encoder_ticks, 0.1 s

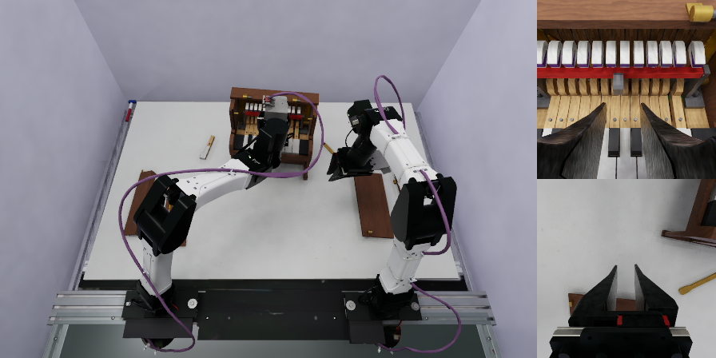R joints 11 107 96 -78 -10 94, 338 -178 162, -2 15 -99, 99 11 0, 20. L joints -44 112 84 14 -37 -9, 477 -4 221, 98 -9 -19, -9 -100 1, 30. Camera -159 19 971, 51 -1 -86, 1 -100 1
2169,3269,3145,1156,1938,3116,20,1548,3325,3003,2207,1627,1949,30

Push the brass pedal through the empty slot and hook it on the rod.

2169,3269,3145,1156,1938,3116,20,1537,3288,2989,2175,1608,1945,30
